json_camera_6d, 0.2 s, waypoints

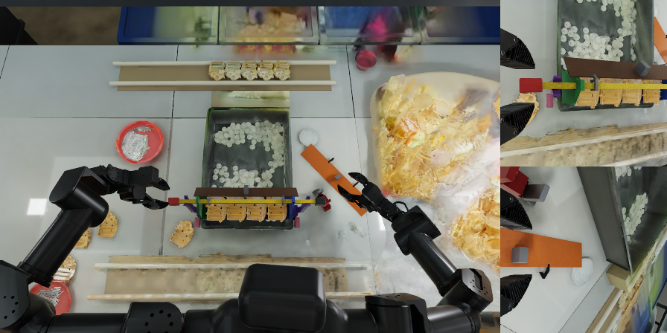R 368 58 1360, -48 -44 76, 68 -74 0, 55. L -274 94 1123, 48 28 83, 1 94 -33, 42. Camera 1389, 0 -35 -94
{"right": {"position": [0.368, 0.058, 1.360], "rotation": [-0.559, -0.518, -0.647, 0.677, -0.736, 0.004], "gripper": 0.055}, "left": {"position": [-0.274, 0.094, 1.123], "rotation": [0.879, -0.167, -0.446, 0.012, 0.944, -0.329], "gripper": 0.042}}

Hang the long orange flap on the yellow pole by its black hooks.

{"right": {"position": [0.373, 0.059, 1.375], "rotation": [-0.574, -0.524, -0.629, 0.698, -0.715, -0.040], "gripper": 0.055}, "left": {"position": [-0.274, 0.094, 1.123], "rotation": [0.879, -0.167, -0.446, 0.013, 0.945, -0.328], "gripper": 0.042}}
